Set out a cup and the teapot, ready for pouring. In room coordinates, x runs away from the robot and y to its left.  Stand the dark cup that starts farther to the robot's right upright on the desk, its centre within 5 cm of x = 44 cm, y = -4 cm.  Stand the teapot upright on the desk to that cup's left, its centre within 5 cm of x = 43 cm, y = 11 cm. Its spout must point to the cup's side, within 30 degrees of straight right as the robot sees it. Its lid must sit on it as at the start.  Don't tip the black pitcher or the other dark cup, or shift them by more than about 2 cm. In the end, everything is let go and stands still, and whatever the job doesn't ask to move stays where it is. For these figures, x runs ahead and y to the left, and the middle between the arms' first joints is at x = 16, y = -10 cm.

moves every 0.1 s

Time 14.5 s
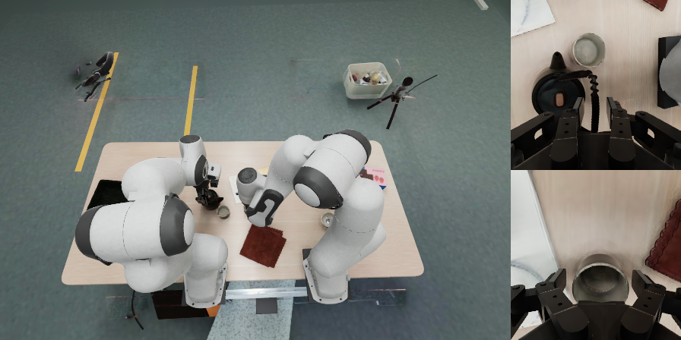C561 R492786358500600500502500400075e545630326 L444761358501595470493470405028e441621288

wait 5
R501495500 L500496500
R501492500 L500493501
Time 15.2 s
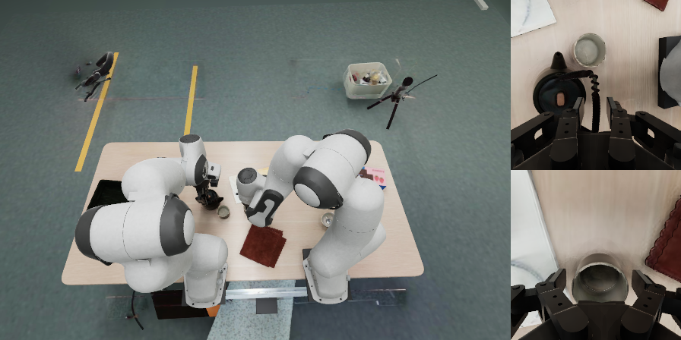C561 R492786357500600500502500400075e545630326 L444760358501596471493471405028e441621287

R501479500 L500484503
R501467499 L500476505
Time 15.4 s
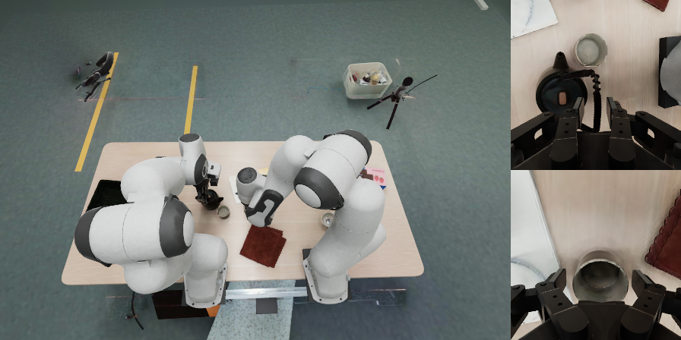C561 R491785358499600500501500400075e546629325 L444759359502596471493471405028e441621286

R504454499 L500467507
R508445499 L500461508
